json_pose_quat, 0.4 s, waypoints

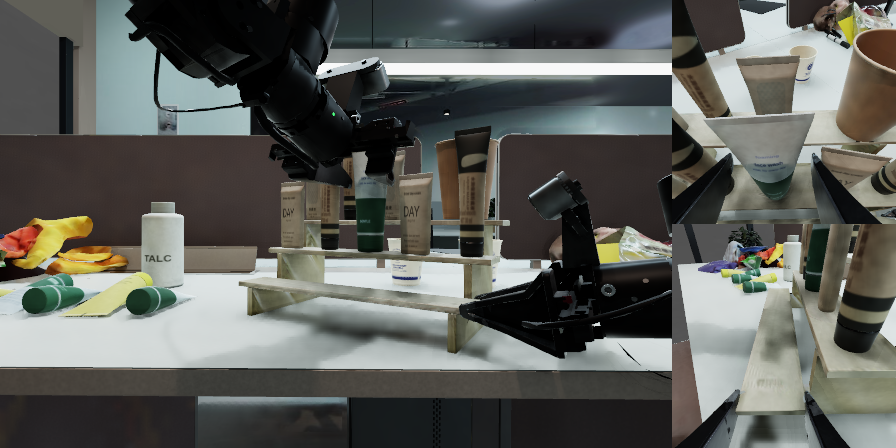R 317 -134 39, 54 83 -17, 84 -55 -1, 49. L 428 -33 167, 78 -49 -39, -54 -84 -1, 55. Camera -38 -5 116, 100 2 0, 2 -100 0
{"right": {"position": [0.317, -0.134, 0.039], "rotation": [0.310, -0.673, -0.361, -0.566], "gripper": 0.049}, "left": {"position": [0.428, -0.033, 0.167], "rotation": [0.152, 0.799, -0.235, 0.531], "gripper": 0.055}}

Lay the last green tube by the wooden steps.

{"right": {"rotation": [0.311, -0.673, -0.361, -0.566], "gripper": 0.042}, "left": {"position": [0.441, -0.039, 0.168], "rotation": [0.150, 0.798, -0.230, 0.536], "gripper": 0.056}}
